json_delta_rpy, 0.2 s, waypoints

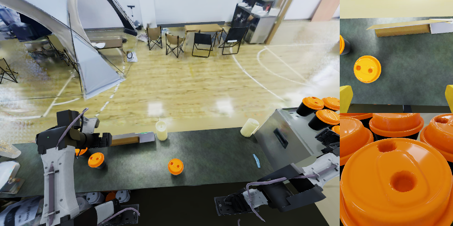R 174 -730 313, 56 -75 -36, -81 -59 -1, 82. L 268 358 296, 45 0 -89, 1 -100 0, 94. Camera -61 28 850, 65 -3 -76, -7 -100 -2

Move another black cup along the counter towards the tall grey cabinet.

{"right": {"position": {"x": -11.9, "y": 17.5, "z": 15.1}, "rotation": {"roll": 0.1, "pitch": 0.0, "yaw": -0.4}, "grip": 0.87}, "left": {"position": {"x": 0.0, "y": 0.0, "z": 0.1}, "rotation": {"roll": 0.0, "pitch": -0.1, "yaw": -0.1}}}
